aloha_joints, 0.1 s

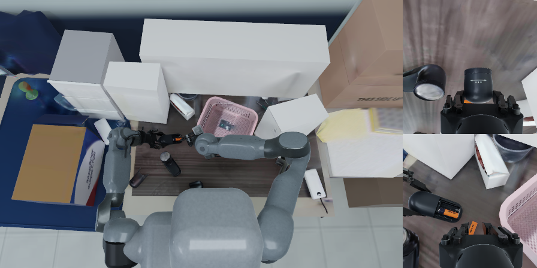R joints 12 61 -78 98 116 -20 45, 490 32 63, 39 26 -88, 49 -87 -4, 31. L joints 47 -65 -25 -81 -155 -12 -82, 482 167 48, 17 -61 -78, 96 26 0, 58. Camera 56 -16 1384, 32 -1 -95, -1 -100 0
[0.826, -1.138, -0.432, -1.413, -2.702, -0.211, -1.423, 0.65, 0.201, 1.068, -1.368, 1.703, 2.023, -0.349, 0.792, 0.35]

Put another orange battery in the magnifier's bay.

[0.826, -1.138, -0.432, -1.413, -2.702, -0.211, -1.423, 0.20, 0.125, 1.196, -1.288, 1.659, 2.221, -0.161, 1.110, 0.36]
